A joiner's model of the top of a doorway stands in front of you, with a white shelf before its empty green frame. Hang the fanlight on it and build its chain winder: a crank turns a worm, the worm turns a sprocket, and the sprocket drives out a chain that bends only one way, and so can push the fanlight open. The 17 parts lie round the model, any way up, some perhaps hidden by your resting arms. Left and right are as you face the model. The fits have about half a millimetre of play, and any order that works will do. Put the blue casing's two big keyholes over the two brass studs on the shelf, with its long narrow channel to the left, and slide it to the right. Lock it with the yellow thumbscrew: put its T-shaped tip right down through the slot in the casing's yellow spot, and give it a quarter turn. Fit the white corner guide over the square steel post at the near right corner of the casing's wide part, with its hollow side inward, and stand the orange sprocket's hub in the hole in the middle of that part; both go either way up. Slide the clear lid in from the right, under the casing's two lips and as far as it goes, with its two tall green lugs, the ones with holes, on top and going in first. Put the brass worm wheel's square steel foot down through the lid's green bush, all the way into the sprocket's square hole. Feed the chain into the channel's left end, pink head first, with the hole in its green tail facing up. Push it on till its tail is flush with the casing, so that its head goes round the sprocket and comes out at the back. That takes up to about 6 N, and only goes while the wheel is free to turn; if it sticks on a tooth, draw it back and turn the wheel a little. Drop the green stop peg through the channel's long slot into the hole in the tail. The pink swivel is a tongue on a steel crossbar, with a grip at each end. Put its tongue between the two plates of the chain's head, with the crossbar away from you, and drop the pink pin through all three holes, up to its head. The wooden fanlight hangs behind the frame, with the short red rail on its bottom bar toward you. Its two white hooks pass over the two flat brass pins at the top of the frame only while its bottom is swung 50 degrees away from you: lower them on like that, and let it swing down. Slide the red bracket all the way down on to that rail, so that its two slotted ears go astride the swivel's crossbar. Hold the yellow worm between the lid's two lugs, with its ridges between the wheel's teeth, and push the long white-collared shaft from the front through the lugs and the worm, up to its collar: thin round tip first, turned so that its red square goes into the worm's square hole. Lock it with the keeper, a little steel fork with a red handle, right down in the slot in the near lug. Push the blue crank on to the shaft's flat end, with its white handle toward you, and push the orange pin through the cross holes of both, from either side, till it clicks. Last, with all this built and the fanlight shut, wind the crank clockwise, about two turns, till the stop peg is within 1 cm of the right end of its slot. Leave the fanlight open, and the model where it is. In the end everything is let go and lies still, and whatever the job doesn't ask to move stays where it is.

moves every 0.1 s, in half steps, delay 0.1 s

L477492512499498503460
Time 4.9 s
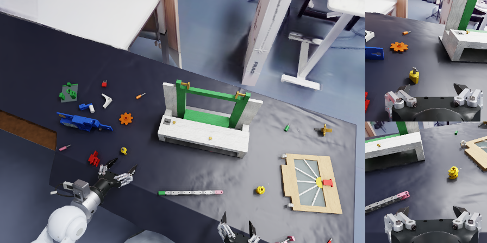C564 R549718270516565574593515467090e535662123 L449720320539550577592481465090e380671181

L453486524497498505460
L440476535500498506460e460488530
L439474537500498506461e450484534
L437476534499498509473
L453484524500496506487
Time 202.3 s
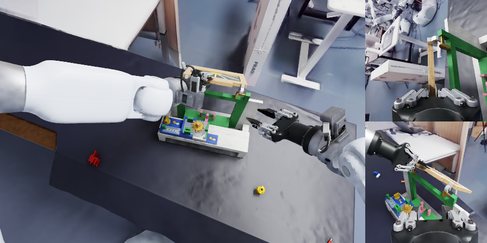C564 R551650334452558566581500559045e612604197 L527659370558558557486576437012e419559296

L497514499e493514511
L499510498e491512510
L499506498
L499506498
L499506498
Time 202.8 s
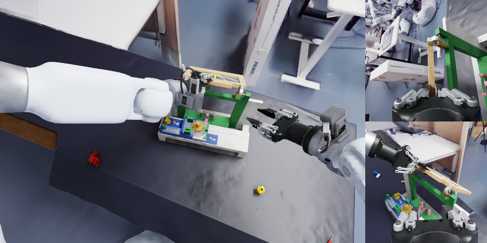C564 R551650334452558566581500559045e612604197 L527661370558558557485576437012e418561297

L499506498
hold
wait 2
L500504500
L500506500
L500508500
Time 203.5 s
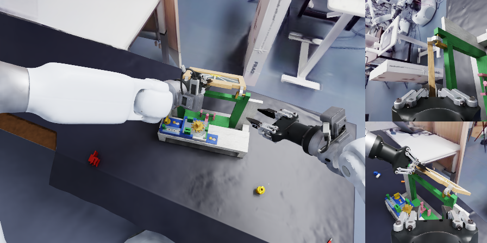C564 R551650334452558566581500559045e612604197 L527662369558558557485576437012e418561298

L500510500
L500514500
L500514500e494514508
L500512500e494512508
L500504500
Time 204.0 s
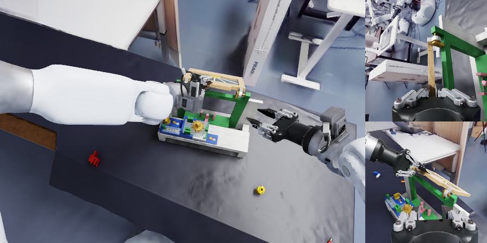C564 R551650334452558566581500559045e612604197 L527665369558558557485576437012e418563299

hold
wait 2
L500502500488500502490
L500502500477500506490
L501502502472500505490
L501502502472500505490
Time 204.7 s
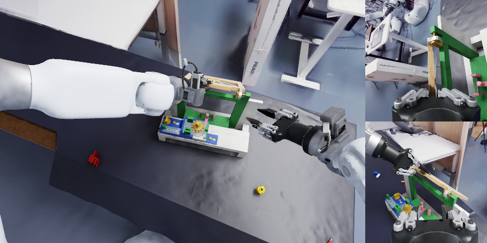C564 R551650334452558566581500559045e612604197 L527666369556566550483568429012e418563299

L501502502473500507490
L501502502473500507490
L501502502472498505490e506518513
L501502502472498505490e507522515
L501502502474500505490
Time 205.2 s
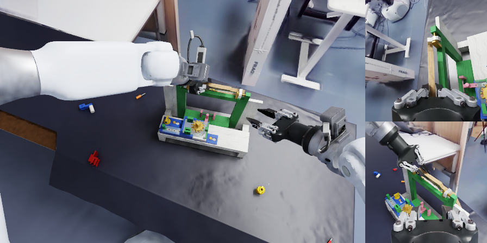C564 R551650334452558566581500559045e612604197 L527667369552580531480547414012e421564300

L501502502474500505490
L500502500473500507490
L500502500473498507490
L500502500472498505490e526538521
L500502500472500505490e527546525
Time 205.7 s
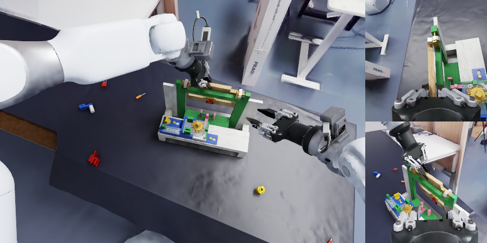C564 R551650334452558566581500559045e612604197 L526668368547588510478523405012e428569303

L500502500472500505490
L500502500472498505490
L501502502482498504490
hold
hold
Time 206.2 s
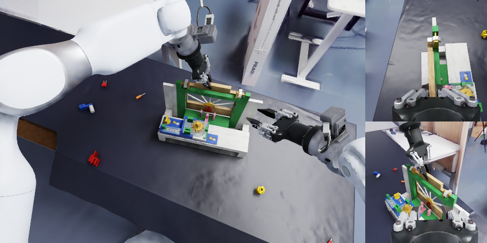C564 R551650334452558566581500559045e612604197 L526668367543590493478503403012e436578307

hold
hold
L499500498500500500514
L500500500500500500510
L500500500500500500507
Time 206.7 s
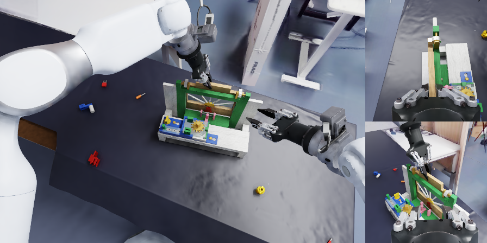C564 R551650334452558566581500559045e612604197 L526668368543590493478503403017e436578307

hold
L491484499
L481466500e475496500
L473442507e466488499
L474428505
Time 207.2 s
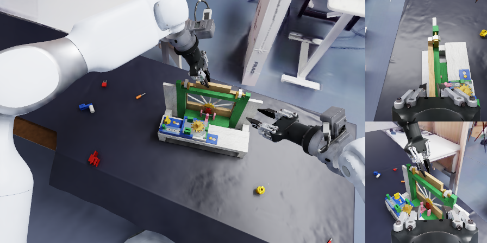C564 R551650334452558566581500559045e612604197 L523663368542590493478502403021e433577307

L461410505499498496527
L448398507498496494527
L436440498486486484518
L435488482475478475500
L426532468464472470500
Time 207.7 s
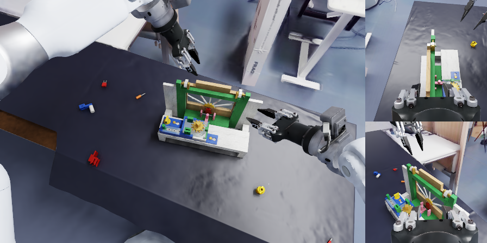C564 R551650334452558566581500559045e612604197 L511645368552585489485497401047e418572304

L432546455461470465500
L428558450459468465500
L428558450459466467500
L428556448463462472500
L423558448467458477500
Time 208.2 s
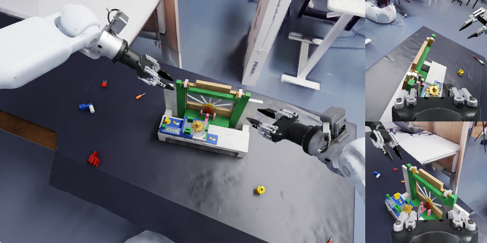C564 R551650334452558566581500559045e612604197 L493655359579560486510464407047e383586298

L420558445469454483500
L417564441468450487500
L418562437473450494500
L416560438475450500500
L416558438479452507500
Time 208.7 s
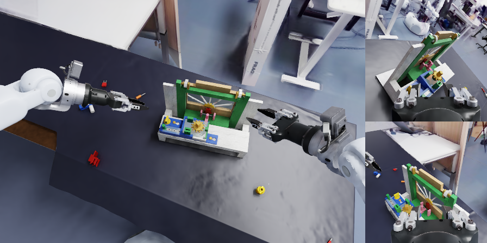C564 R551650334452558566581500559045e612604197 L470671349586550513544440433047e353603273

L413560436482456516500
L413558436486462526500
L410558440487464532500
L411554443490474539500
L411558441490484546500e492482458
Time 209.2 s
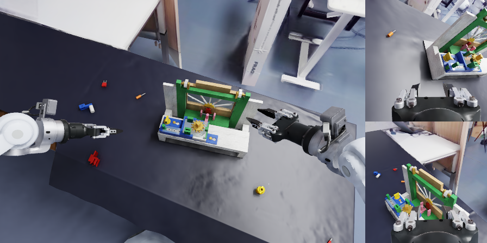C564 R551650334452558566581500559045e612604197 L444689335561571534579448467047e340619244

L405562443493494553500
L402566440490502558500
L419558447489506550500
L428552455490508546500
L449538467492506532500
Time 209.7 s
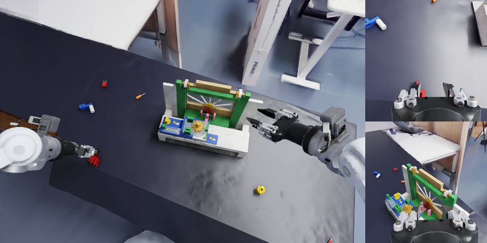C564 R551650334452558566581500559045e612604197 L419705323521593530595487473047e340608243

L468526475495504523500
L485514486498502511500
L502504493
hold
hold
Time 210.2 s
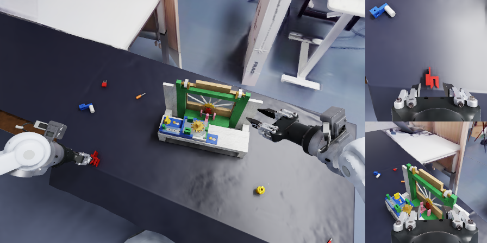C564 R551650334452558566581500559045e612604197 L413710319509596527596499471047e341605248

hold
L504522505
L507538508
L506542504
L501534504
L499530504
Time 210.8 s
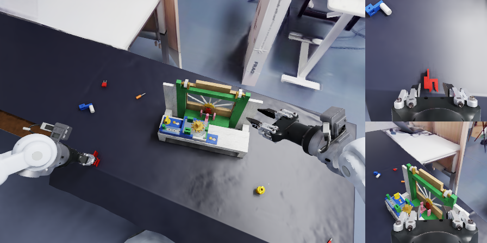C564 R551650334452558566581500559045e612604197 L415716320509596527596499471047e342608251

L499524504
L501518502
L501516502
L499516504
L499516504
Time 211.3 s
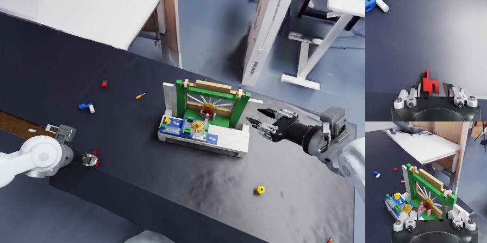C564 R551650334452558566581500559045e612604197 L415720321509596527596499471047e342610253

L499516504
L499512503
L498506501
hold
L500502500500500500474
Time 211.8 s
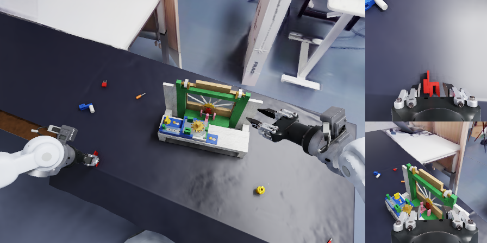C564 R551650334452558566581500559045e612604197 L415723322509596526596499471047e343611255

L500502500500500500474
L498502501500500500482
L498502501500500500490
L498502501500500500490
L497502499500500500490
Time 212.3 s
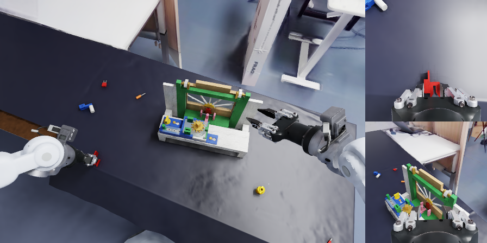C564 R551650334452558566581500559045e612604197 L415723322509596527596499471032e343611255

hold
hold
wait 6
R480508492492506509500 L499488498
R461518486485512518500 L500472500
R434532472477518527500 L512450504503504497490
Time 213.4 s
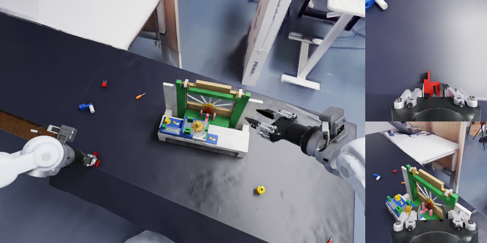C564 R549650333452558566583506555045e612604197 L415722321509596526596499471032e342611254

R419540466473524532500 L526436508506510494490
R410544459472524535500 L568438507514524485490
R412544458470524536500 L606442507520536477490
R413542460470524536500 L618446500521542474490
R411542460472524535500 L618450500521542474490
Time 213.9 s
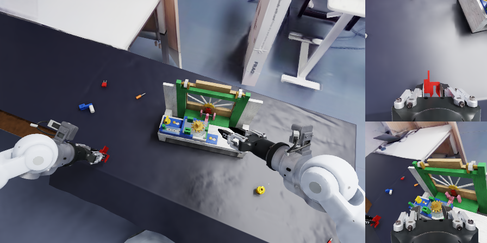C564 R530659326449558563585544528045e612607198 L431708322527591532587491451032e342608251

R422540463474520530500 L618450498521542474490
R434536467479514524500 L620450500520542472490
R454526477484510516500 L618450500520542472490
R468520481487508511500 L617450503521542474490
R484508491494504506500 L615450503521540474490
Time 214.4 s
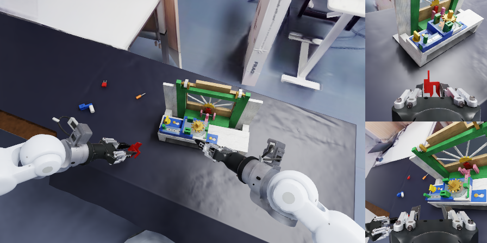C564 R515667319446558560575566504045e612609203 L462695321561574530557485419032e343612255

R494506494 L616450505520540472490
R497504499 L615452503521542474490
L616450505521542474490e539584559
L599456507518534477490e540584550
L584460510514526478490
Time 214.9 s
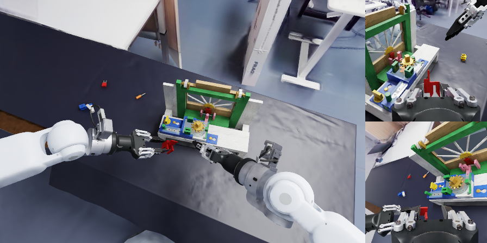C564 R513668319445558560574567503045e612609203 L492683320584552513519493402032e350625269

L558472508510520486490
L541478509507514489490
L520486510504506494490
L506492506
L501494504
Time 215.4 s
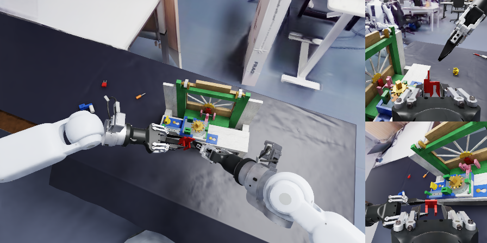C564 R513668319445558560574567502045e612609204 L504679321590543503505497400032e356634276

L501496502
L501496502
L501496502
L501496502
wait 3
R491510511
R482520521
R481522519500502500500
R491512510
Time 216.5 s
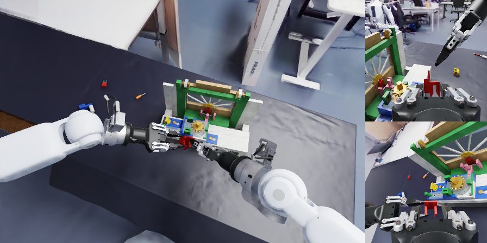C564 R511670321445558560574567502045e611610208 L504678321590543504505498400032e356634276

R492512507
R491512511
R491512510
R496508506
R496508506
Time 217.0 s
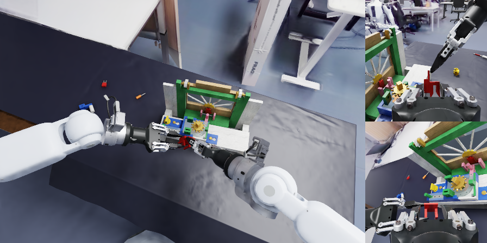C564 R508673324446558561574567502045e610611212 L504678321590543504505498400032e356634276

R492508509
R491508510
R494508508
R497504503
hold
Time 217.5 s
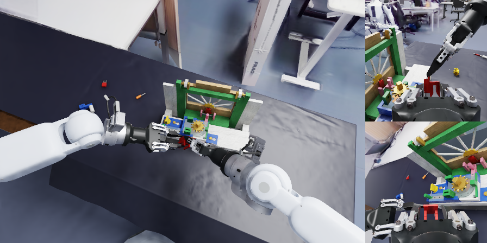C564 R507675326446558561574567502045e610611215 L504678321590543504505498400032e356634276

R500500500500500500473
R500500500500500500473
R498500501500500500482
R500500500498500501489
R500500500498500501489
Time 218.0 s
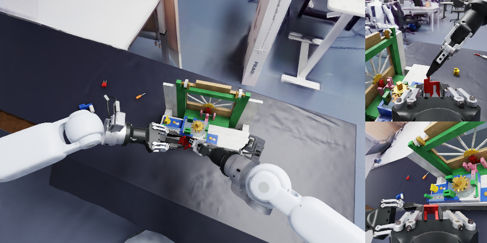C564 R507675326446558561574567502030e610611216 L504678321590543504505498400032e356634276

R500500500500500500489
hold
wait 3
L500500500500500500514
L500500500500500500512
L500500500500500500509
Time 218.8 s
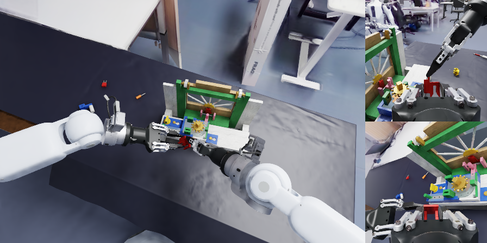C564 R507675326446558560574567502030e610611216 L504678321590543504505498400038e356634276

hold
L480492498
L461482498
L446478508501500502500
L443478513501502502500
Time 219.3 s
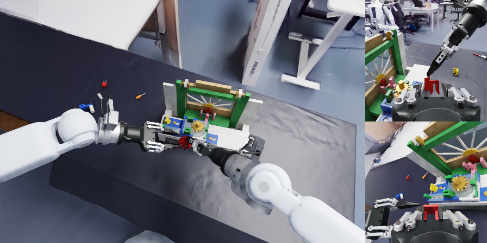C564 R507675326446558560574567502030e609611217 L499675321590543503505498400043e354631274

R512490523500504487490 L446492560501510510500
R524480547498508475490 L449508606501518516500
R536460581499514460490 L450508639503516516500
R546458600500518449490 L449510642504514518500
R546476605502516449490e447474606 L456510620503512514500
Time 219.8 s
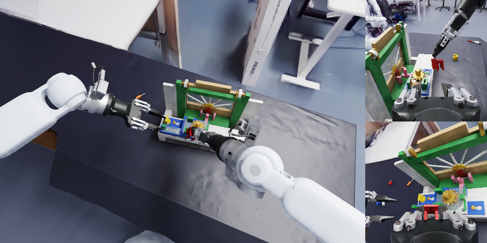C564 R513673336465570562587549493030e605605228 L486675339584553491489500401043e359631281

R549504602500516451490e440496605 L464508601501510510500e562514557
R545542595497518454490 L472510573501506510500e548508541
R544560593497518454490 L482502554500502506500
R538562568497514465490 L488502527
R531550549499510477490e457528548 L495504510
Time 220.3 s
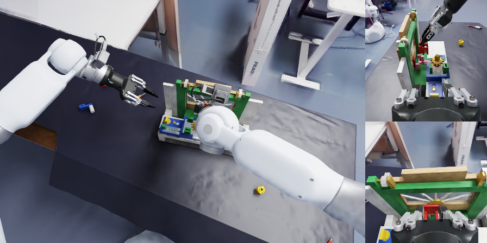C564 R523680360507577563598508480030e588602254 L479676358579560485481500402043e372633293

R522532528501506489490e482528523 L497506499
R508522510 L497504499
R504508505 L497504499
R501508504 L497504499e496484501
R501506504 L498504501e496484501
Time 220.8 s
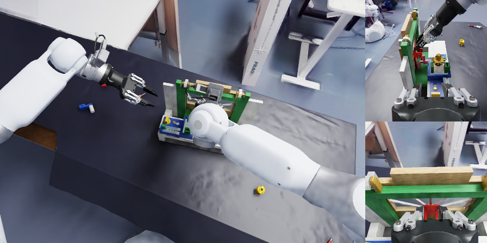C564 R527687365514576563597501477030e583606259 L479677359578560485481500402043e372633293

L496502501
hold
hold
hold
hold
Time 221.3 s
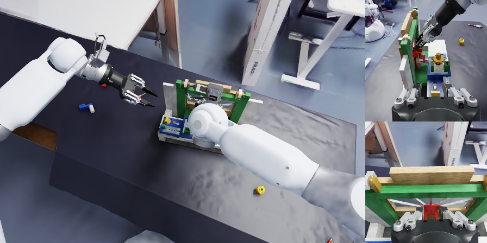C564 R527687366514576563597501477030e583606259 L478677359578561485482500402043e372631294

hold
hold
hold
hold
R499506498
R499510496
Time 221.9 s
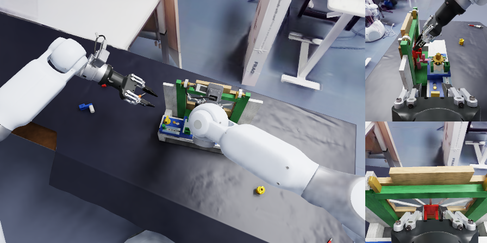C564 R527687366515576563597501476030e583607259 L478677359578561485481500402043e372631294

R499512496
R497508497
R497506499502500499490
R497504499
R499506496
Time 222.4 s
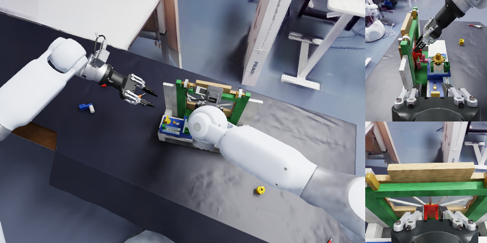C564 R527689366515576564597501476030e583607260 L478677359578561485481500402043e372631294

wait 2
R500502500
hold
R500502500
hold
R500502500
R501502502
R501508502
R500512500
R499516498
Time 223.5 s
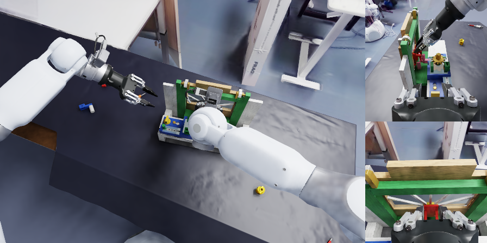C564 R527690366515576564597501476030e583608260 L478677359578561485481500402043e372631294

R500514500
R500514500
R500514500
R500516500
R500516500
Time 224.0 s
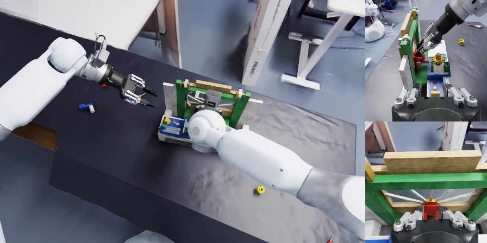C564 R527694366515576564597501476030e583610260 L478677359578561485481500402043e372631294

R500514500
R499516498
R500512500e502516499
R500510500e502516499
R500504500
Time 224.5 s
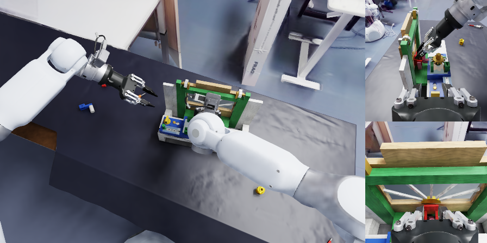C564 R527697366515575564597501477030e583612260 L478677359578561485481500402043e372631294

hold
hold
hold
R499502498500500500514 L516500478507502502500
R499500498500500500507 L531498456514504504500
L550498418522508508500
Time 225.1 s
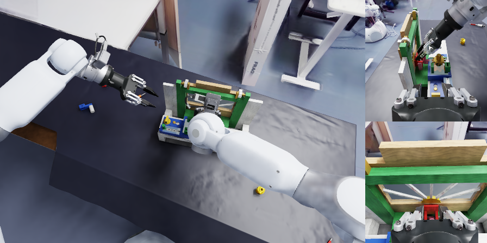C564 R527698366515576564597501476034e583613260 L480677357578562487482503402043e370631292

R501498502 L565498398528508508500
R498484488 L572494383530512509500
R494470477 L570496382530512509500
R493458467502496499500 L570494383530512509500
R495458461501492497500 L569498384528512509500
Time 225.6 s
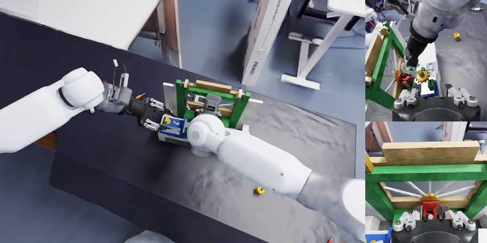C564 R527694362515576564597500477036e586611257 L496676334572569501476527407043e365630288

R525474437503470491500 L563496399523510507500
R550488418508448485500e595490381 L552494415521508506500
R571506398500446481500e597492356 L537496439516506505500
R562510395494446481500 L526496453511506502500
R565500400489446480500 L513498481504504501500
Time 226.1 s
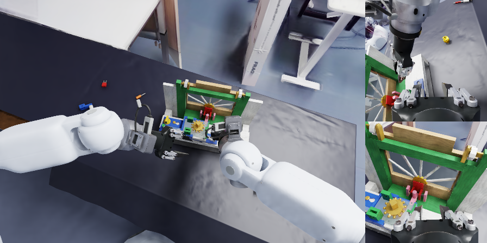C564 R537690344499573568598489513036e602606234 L508675314568572510468542415043e369631291

R573502397480450479500 L506500492
R574500401472456480500
R574498401468460479500 Le499480504
R579506408463468479500e469366483 Le497476505
R585518408458474476500e456370513 L497502505
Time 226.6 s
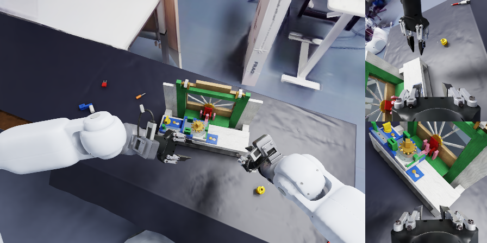C564 R553692316486588545579482558036e608594211 L510675312569572510467543416043e369630292

R584544417457482479500
R575568422458490481500
R560572433463494485500
R546566442469496489500e461472572 Le497472503
R535548459476498491500e458470565 Le497470503
